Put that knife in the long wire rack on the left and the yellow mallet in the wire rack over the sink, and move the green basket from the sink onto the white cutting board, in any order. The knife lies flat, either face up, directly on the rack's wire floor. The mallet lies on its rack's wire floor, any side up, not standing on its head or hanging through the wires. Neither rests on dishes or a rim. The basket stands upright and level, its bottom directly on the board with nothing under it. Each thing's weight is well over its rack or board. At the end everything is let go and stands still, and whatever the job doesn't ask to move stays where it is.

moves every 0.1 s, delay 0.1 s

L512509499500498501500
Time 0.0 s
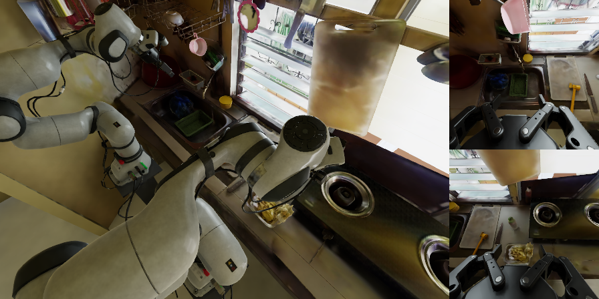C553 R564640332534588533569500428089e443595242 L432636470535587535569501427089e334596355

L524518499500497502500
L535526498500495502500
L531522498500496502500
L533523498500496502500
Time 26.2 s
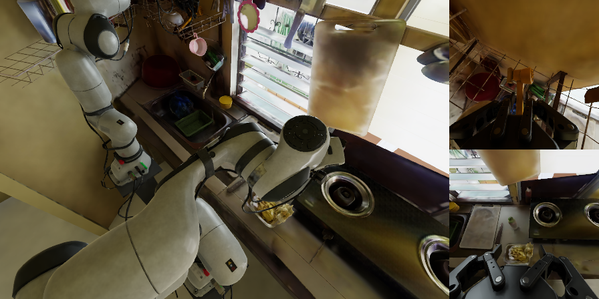C553 R564640332534588533569500428089e443595242 L459602552519586547593499463034e389571418

L502503506
L503502504
L503501503
L503499501
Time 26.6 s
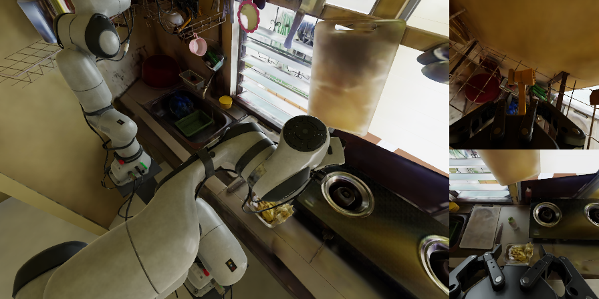C553 R564640332534588533569500428089e443595242 L458603554520586547593499462045e389571419

L502499500
hold
hold
L499500498
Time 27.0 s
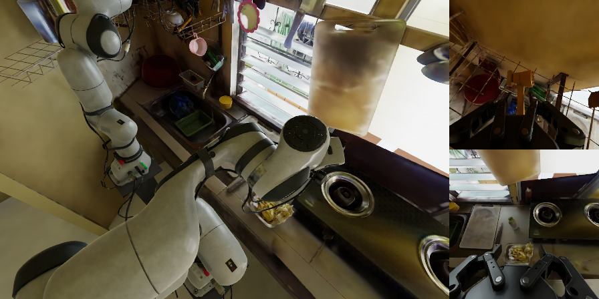C553 R564640332534588533569500428089e443595242 L459602554520586547592499462045e389571420

L499500498
L499500498
L499500498
L499501498
L499501498
L499500498
L499500498
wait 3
L500488497
L500477495
L501466486501499500500
L503461478502499500500
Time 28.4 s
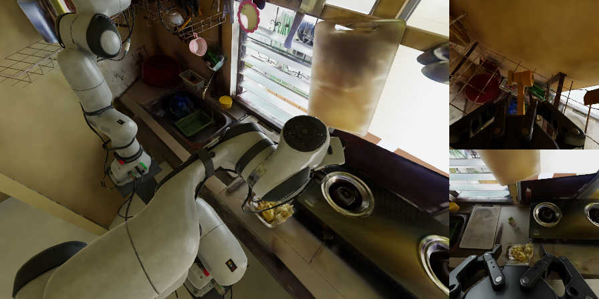C553 R564640332534588533569500428089e443595242 L459598553520586546592499462045e389571419

L505465468503499499500
L505471461504498499500
L503477457505496499500
L502486453505496500500
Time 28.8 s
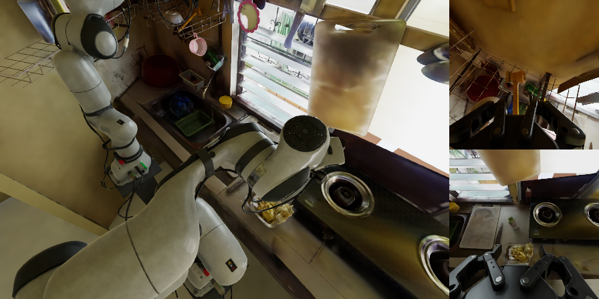C553 R564640332534588533569500428089e443595242 L462586544523585548592498460045e387570414

L502493450505496501500
L502496449505496501500
L499500461504496501500
L501502462504496500500
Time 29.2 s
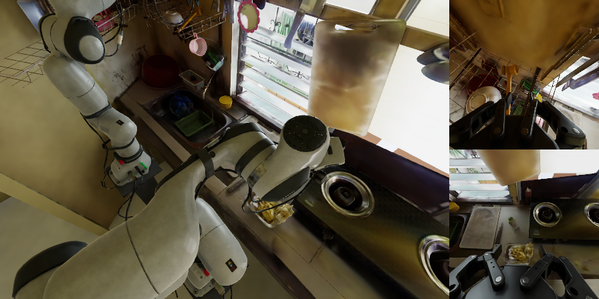C553 R564640332534588533569500428089e443595242 L465582531522583551592499461045e383568406

L503503462504496500500
L507502459505497500500
L505502467505497500500
L507503466505498501500
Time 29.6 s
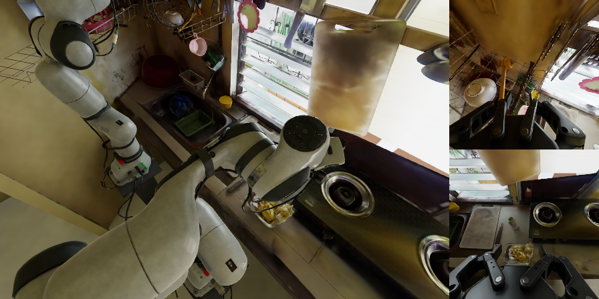C553 R564640332534588533569500428089e443595242 L468581520522582552592499461045e380567399

L509504465504498501500
L513505461504498501500
L508505469504497500500
L509508469503498501500
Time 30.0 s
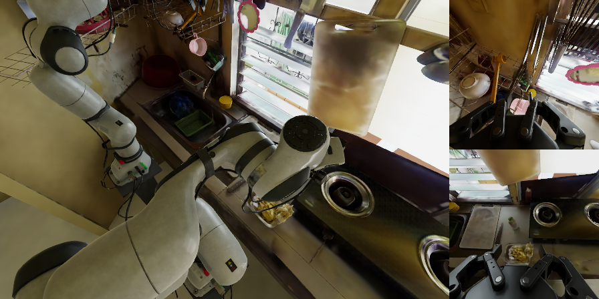C553 R564640332534588533569500428089e443595242 L475581507523581553592501460045e378568393

L510510468503498501500
L514512465503499501500
L510510472503498501500
L511513473503499501500
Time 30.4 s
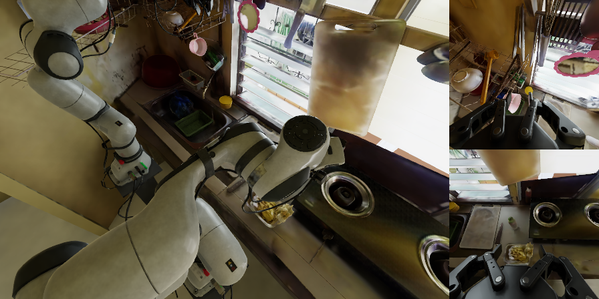C553 R564640332534588533569500428089e443595242 L480582499523581553591501458045e377568391

L512516473502499501500
L515520470502500501500
L511516476
L511519476503499501500
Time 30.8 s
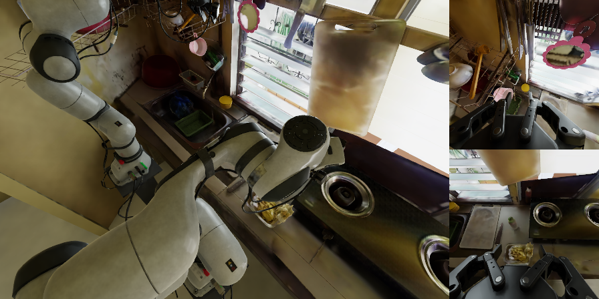C553 R564640332534588533569500428089e443595242 L487587488524582552590502456045e376568389

L512521476503500500500
L516524473503501500500
L512519480504500499500
L512521481504500499500
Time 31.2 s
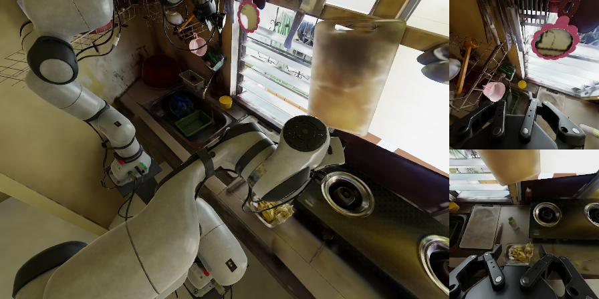C553 R564640332534588533569500428089e443595242 L492593481524583550588503453045e377568388

L513523480504501499500
L515527477504501499500
L511521482504501498500
L511523482504501498500
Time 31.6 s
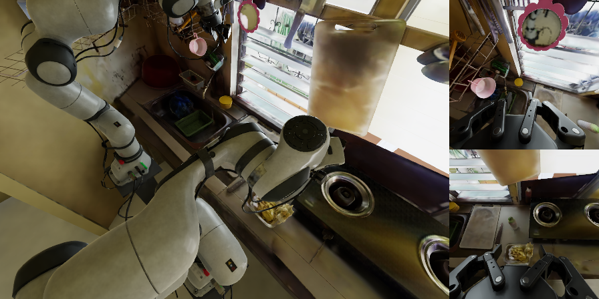C553 R564640332534588533569500428089e443595242 L499601473525584549587504450045e377568387

L512525481504501498500
L514529478504502498500
L511523483504501498500
L511525482504501498500
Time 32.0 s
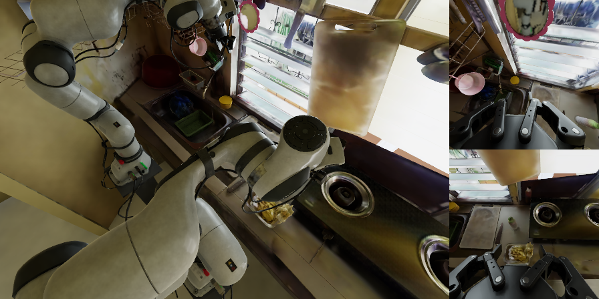C553 R564640332534588533569500428089e443595242 L504609466526584547585504447045e377568386

L512526481504502497500
L515531478504502497500
L511525483504502497500
L511527482503502497500
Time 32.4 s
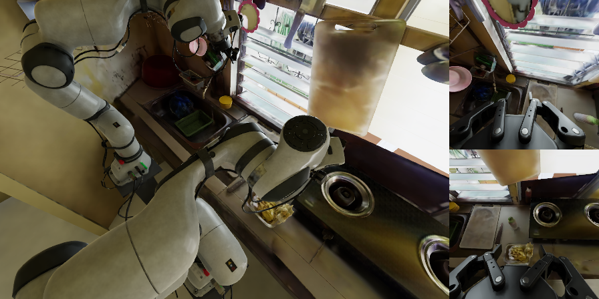C553 R564640332534588533569500428089e443595242 L508616460528584547583504445045e377568385

L512528482503502497500
L515532478503503497500
L512526483503502497500
L514528481503502497500
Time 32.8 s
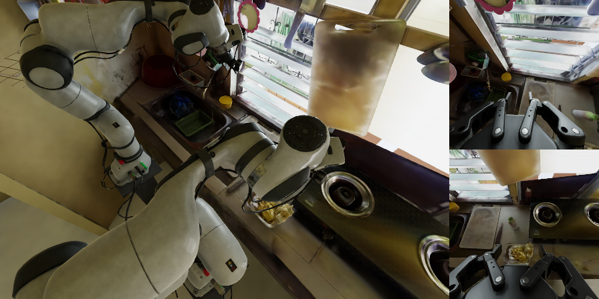C553 R564640332534588533569500428089e443595242 L511624453530584546581503442045e377569385

L515530480503503497500
L517535477502503497500
L514529482502503497500
L514530481502503497500
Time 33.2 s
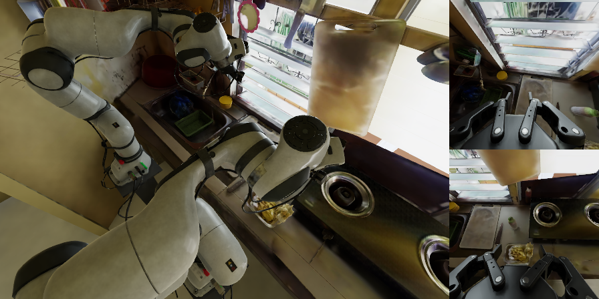C553 R564640332534588533569500428089e443595242 L515634445532583545579503439045e379569385

L514531479502503497500
L515535475502503497500
L513529479501503497500
L512530478501503497500
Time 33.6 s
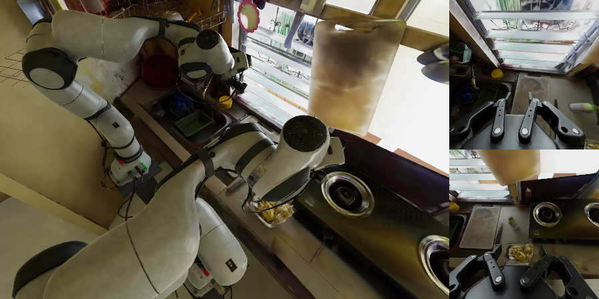C553 R564640332534588533569500428089e443595242 L518643439533583544577503436045e381568386

L512532477501503496500
L513536473501504496500
L510530477501503496500
L509531476501503497500
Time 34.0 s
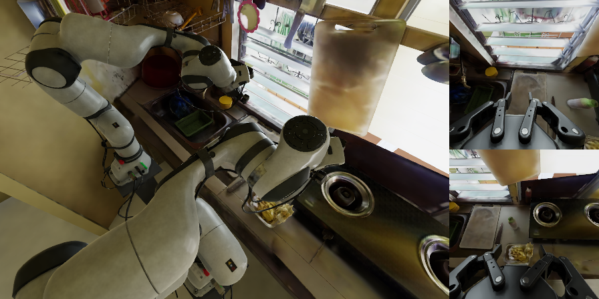C553 R564640332534588533569500428089e443595242 L521650433535583543575503434045e383568387

L509532476501503497500
L510536473501503496500
L509530478501503496500
L508532477500503497500
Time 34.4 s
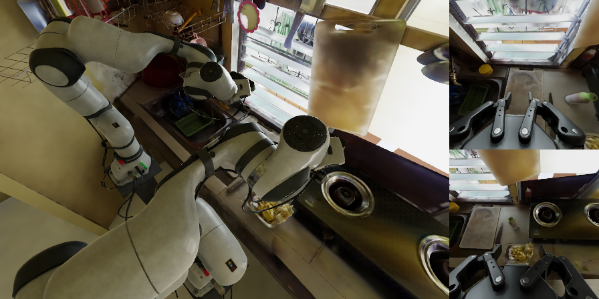C553 R564640332534588533569500428089e443595242 L523659425537582543573503432045e386568388

L507533476500503497500
L508537472500503496500
L507531476499503496500
L506533474499503497500
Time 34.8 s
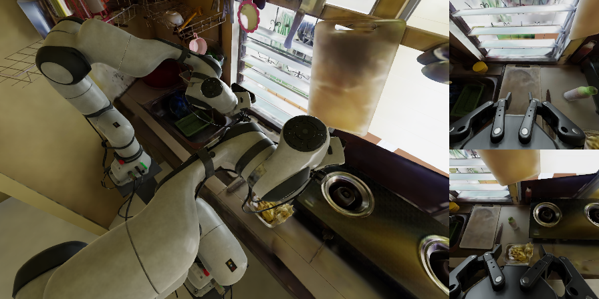C553 R564640332534588533569500428089e443595242 L525669417539582543571503430045e391569392

L505534473499503497500
L505538469499503497500
L504532473498503497500
L503534472498503498500
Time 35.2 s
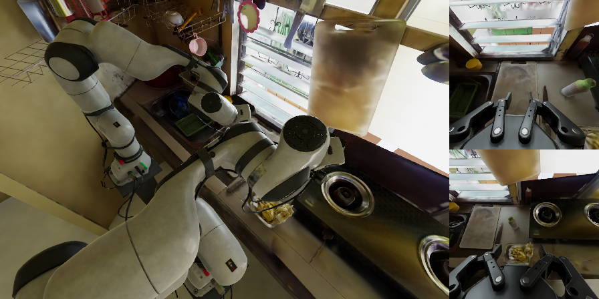C553 R564640332534588533569500428089e443595242 L526677411541581543570502429045e395569395

L503535471498503498500
L503539467499503498500
L503533471499503499500
L503534468498502499500
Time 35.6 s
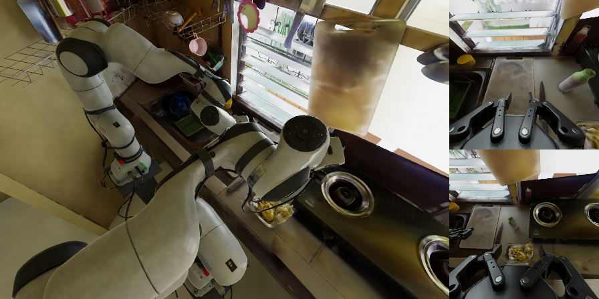C553 R564640332534588533569500428089e443595242 L525687403542581541568502427045e402571401

L505534466499503499500
L505537463499503498500
L504532468499502498500
L503534467
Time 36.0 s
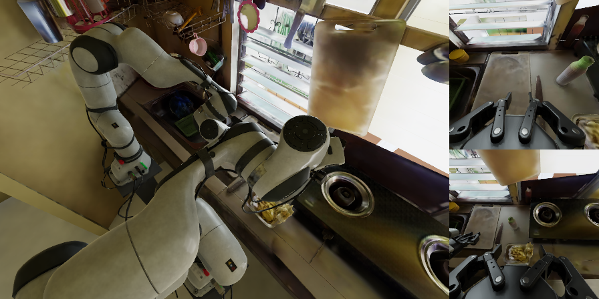C553 R564640332534588533569500428089e443595242 L526695397543581541567501426045e408574405

L503536468499502499500
L503540465499503499500
L502534470499503499500
L502536469499502499500
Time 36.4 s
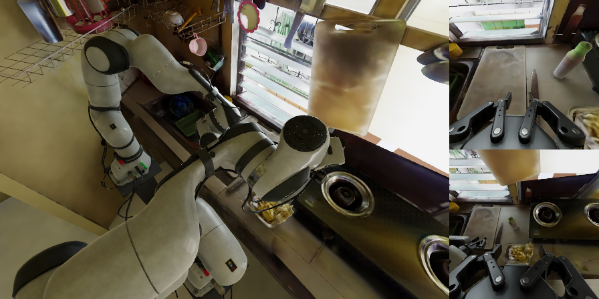C553 R564640332534588533569500428089e443595242 L526703389544581540566501425045e416578408

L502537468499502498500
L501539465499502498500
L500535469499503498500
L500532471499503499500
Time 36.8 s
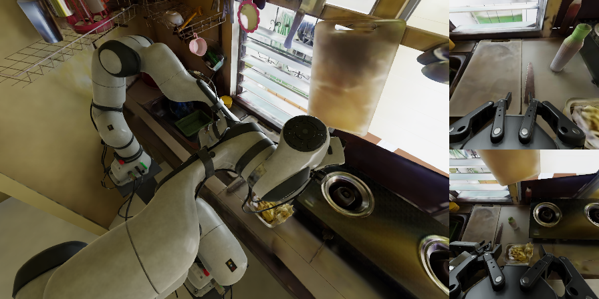C553 R564640332534588533569500428089e443595242 L525712381544581539566501425045e424582409

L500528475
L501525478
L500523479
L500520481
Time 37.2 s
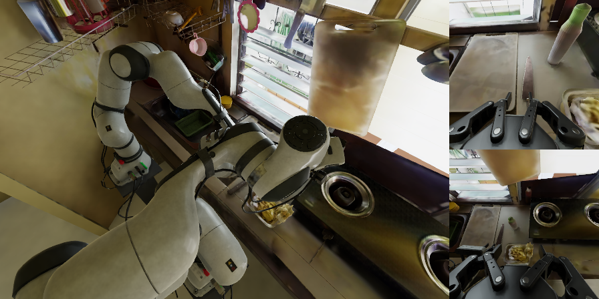C553 R564640332534588533569500428089e443595242 L525719375544581539565501424045e430587409

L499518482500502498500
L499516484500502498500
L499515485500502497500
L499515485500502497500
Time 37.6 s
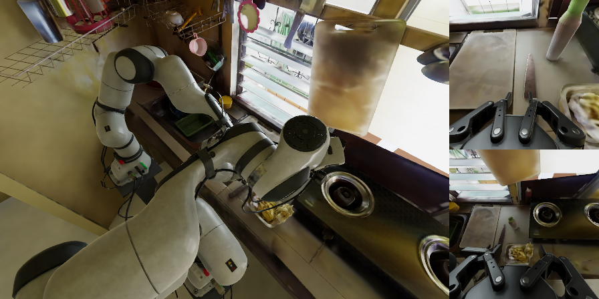C553 R564640332534588533569500428089e443595242 L525722373544581539565501424045e432589408

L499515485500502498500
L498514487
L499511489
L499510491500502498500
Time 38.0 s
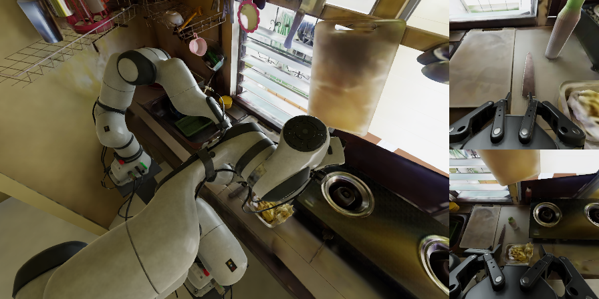C553 R564640332534588533569500428089e443595242 L525724371544581539565501424045e434590408

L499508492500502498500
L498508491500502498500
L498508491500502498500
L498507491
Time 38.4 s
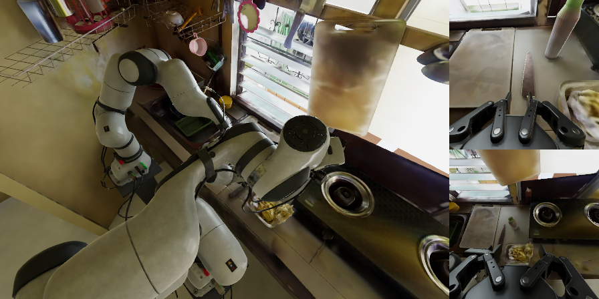C553 R564640332534588533569500428089e443595242 L525725370545581539565501424045e435591407

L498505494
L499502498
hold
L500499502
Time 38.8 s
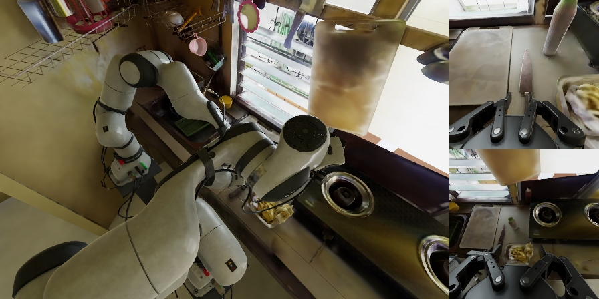C553 R564640332534588533569500428089e443595242 L525726369546580538564500423045e435592406

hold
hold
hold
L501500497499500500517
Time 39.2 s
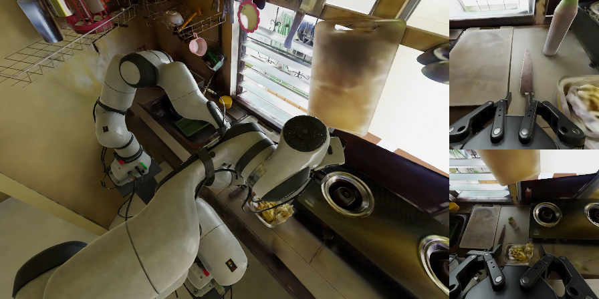C553 R564640332534588533569500428089e443595242 L525726369546580539564500423045e435592406

L502501495499500500517
L502501494499500500516
L502504493499500500505
L502507491
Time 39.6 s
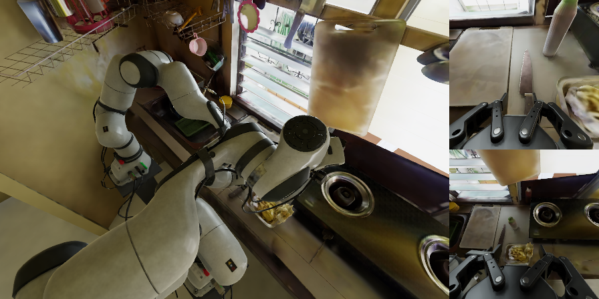C553 R564640332534588533569500428089e443595242 L525726369546580538564500423061e436592406

L502508491
L502510492500499500500
L502512494
L502511496
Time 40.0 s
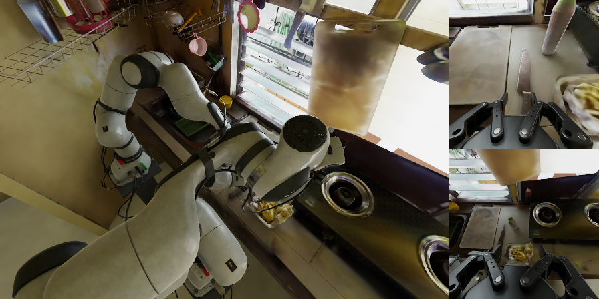C553 R564640332534588533569500428089e443595242 L525727367546580537564499423061e436593406

L502511497
L502511498
L502509498
L501510498
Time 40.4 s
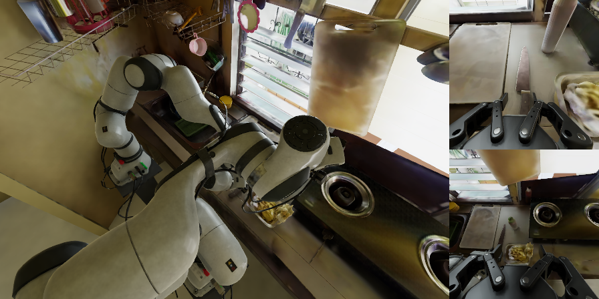C553 R564640332534588533569500428089e443595242 L526730366546581537564498423061e438595405

L501511499
L501509499
L501510499
L501511499
